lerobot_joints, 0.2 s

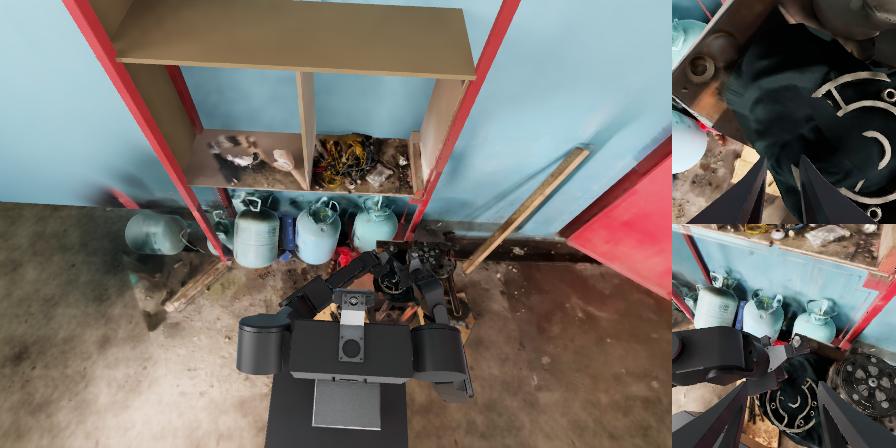R joints 5 21 3 -134 -27 2 70, 343 -179 282, 75 33 -57, 40 -92 0, 51. L joints 27 6 -51 64 17 -7 -56, 424 -139 44, 30 -40 -87, -81 -59 0, 23. Camera -143 40 1389, 49 1 -87, 6 -100 2
{"right_j1.pos": 4.8, "right_j2.pos": 21.3, "right_j3.pos": 3.2, "right_j4.pos": -134.2, "right_j5.pos": -27.1, "right_j6.pos": 2.1, "right_j7.pos": 69.9, "right_grip.pos": 51, "left_j1.pos": 27.2, "left_j2.pos": 5.9, "left_j3.pos": -50.9, "left_j4.pos": 63.8, "left_j5.pos": 16.5, "left_j6.pos": -6.8, "left_j7.pos": -56.0, "left_grip.pos": 23}

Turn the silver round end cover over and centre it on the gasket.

{"right_j1.pos": 4.8, "right_j2.pos": 21.3, "right_j3.pos": 3.2, "right_j4.pos": -134.2, "right_j5.pos": -27.1, "right_j6.pos": 2.1, "right_j7.pos": 69.9, "right_grip.pos": 50, "left_j1.pos": 28.1, "left_j2.pos": 7.9, "left_j3.pos": -51.4, "left_j4.pos": 58.3, "left_j5.pos": 16.3, "left_j6.pos": -7.5, "left_j7.pos": -52.5, "left_grip.pos": 25}
